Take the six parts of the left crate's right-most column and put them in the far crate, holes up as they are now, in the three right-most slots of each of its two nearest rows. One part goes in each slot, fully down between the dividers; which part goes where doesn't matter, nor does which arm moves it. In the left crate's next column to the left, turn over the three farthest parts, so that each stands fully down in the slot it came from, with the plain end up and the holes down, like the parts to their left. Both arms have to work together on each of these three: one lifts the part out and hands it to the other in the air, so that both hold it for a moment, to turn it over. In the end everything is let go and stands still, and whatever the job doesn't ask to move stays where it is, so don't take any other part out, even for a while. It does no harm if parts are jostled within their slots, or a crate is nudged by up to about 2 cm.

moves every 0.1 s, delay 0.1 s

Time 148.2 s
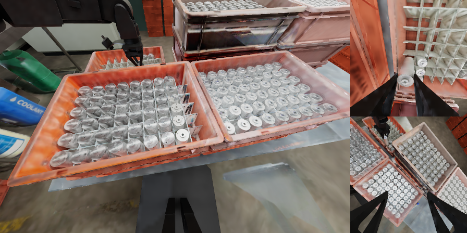C560 R569484332467583545554478581084e631477257 L459573360501600493481507598034e421497306

L501496502
L501496502
L501496502
L501497502
L501498501
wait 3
L499500500
L499501499
L499501499
L499502498
L499502499
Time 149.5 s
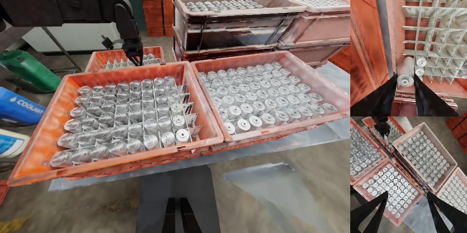C560 R569484332467583545554478581084e631477257 L459573361501600494481506598034e421497306

L499503498
L499504498e496507500
L499505498e496508500
L501509497
L497513496
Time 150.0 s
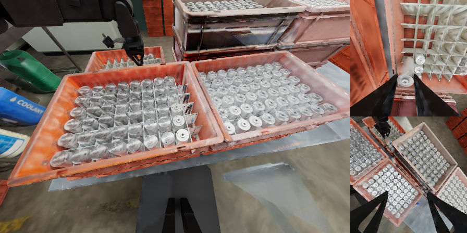C560 R569484332467583545554478581084e631477257 L461572361501600496481505598034e421498306

L498513497
L498512498
L499512498
L498514499497500500490
L497517498497499501490
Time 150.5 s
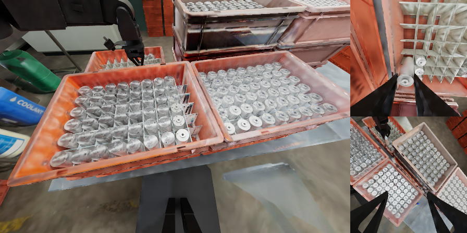C560 R569484332467583545554478581084e631477257 L460575361501600495482505598034e421499306

L497519499497498501490
L499521495496500501490
L500524495496500501490
L500525494496500502490
L500500500500500500490
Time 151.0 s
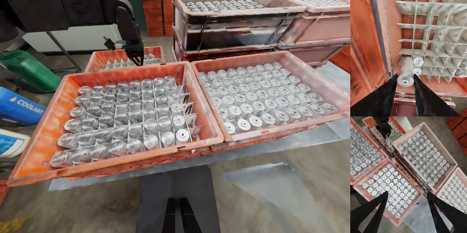C560 R569484332467583545554478581084e631477257 L460575363502600496481504598034e422500307

L500500500
hold
L498504499
L498494499
L498484499
L496470491496500503490
L493460483494500505490
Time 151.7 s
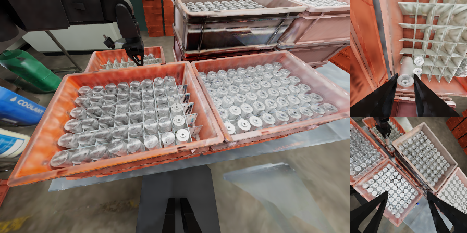C560 R569484332467583545554478581084e631477257 L460572362502600493481507598034e422499307

L494481490497501505490
L498506495e504496500
L497520497
L496515496
L501513497
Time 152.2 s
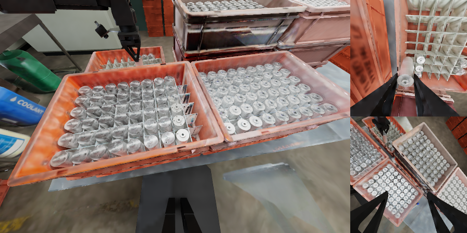C560 R569484332467583545554478581084e631477257 L459565360499600490480509598034e423493305

L500513498
L500515498
L499514499
L498513500
L499513500
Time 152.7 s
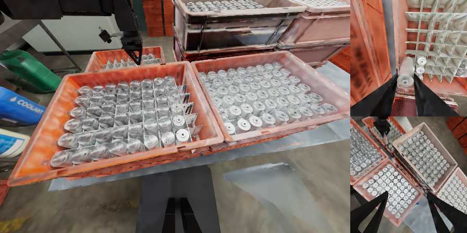C560 R569484332467583545554478581084e631477257 L460569360498599490481510598034e424495306

L499511499
L499507498
L498505498
L498505498
L498505498
L498505498
L499504498
L499504498
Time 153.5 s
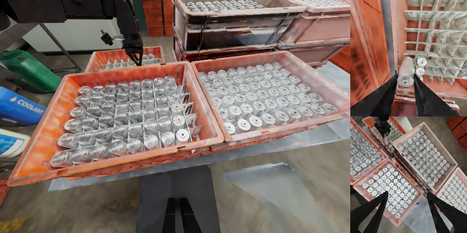C560 R569484332467583545554478581084e631477257 L460571360498599489481510598034e424496307

L499503499
L499502499
hold
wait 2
L500501502
L501503504
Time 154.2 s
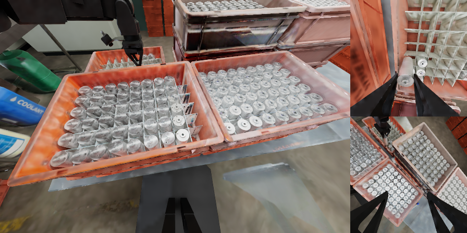C560 R569484332467583545554478581084e631477257 L459572360498599489481511598034e424497307

L502505505
L502506505
L501505504
L501503503
L501502502
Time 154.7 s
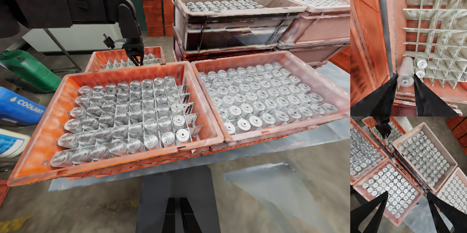C560 R569484332467583545554478581084e631477257 L459574361498599488481511598034e425498308

L502502502
L502502502
L502502502
L502505501
L501506501
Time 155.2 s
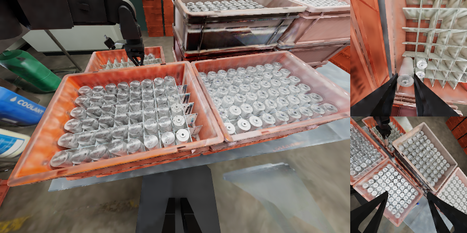C560 R569484332467583545554478581084e631477257 L459575361498599489481511598034e426499308

L501506501
L501506502
L501506502
L501506503501500499490e497508501
L500506503e496508500
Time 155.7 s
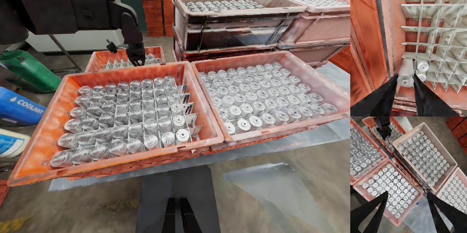C560 R569484332467583545554478581084e631477257 L460579361497599489482511598034e426501309

L501505503
L501504503502499499490
L501503504503499499490
L502503500
L502504499
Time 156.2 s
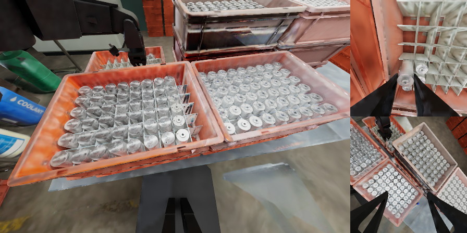C560 R569484332467583545554478581084e631477257 L459582362497600491481509598034e426504309

L502505499
L502505500
L502505500
L502505500502499499490
L502504500e493507499
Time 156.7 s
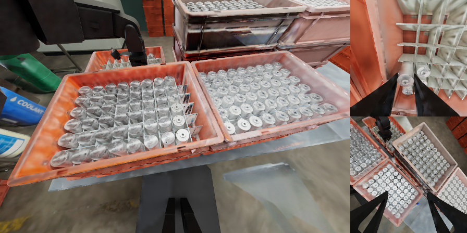C560 R569484332467583545554478581084e631477257 L459586362497600491481508598034e425506309

L502504498
L501506499
L500504500
L501503501
L501504501
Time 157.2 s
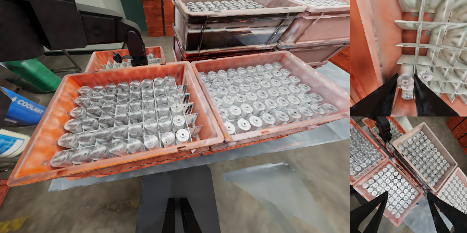C560 R569484332467583545554478581084e631477257 L460589361496600492481507598034e424508309

L501504501
L501504501
L502504502
L502504502
L501505502
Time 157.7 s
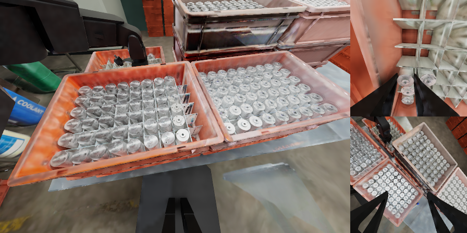C560 R569484332467583545554478581084e631477257 L460592361497600492482508598034e424510310

L500505503
L500504503
L499502503
L499502502
L499502501
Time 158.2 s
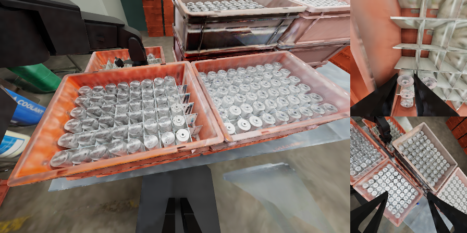C560 R569484332467583545554478581084e631477257 L460594361497600492482507598034e424511310

L499502501
L499502501
hold
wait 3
L500501499500500500514
L500501499500500500505
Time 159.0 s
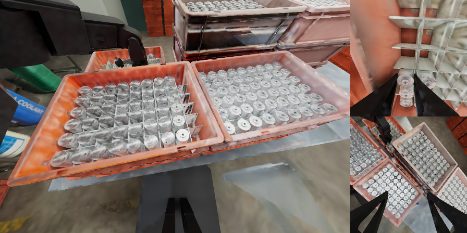C560 R569484332467583545554478581084e631477257 L460594361498600492481507598034e424511310

L501500499
Re496488491 L501499501
Re495485489 L501483501
R502498499 L500469500
R498498500 L502471502
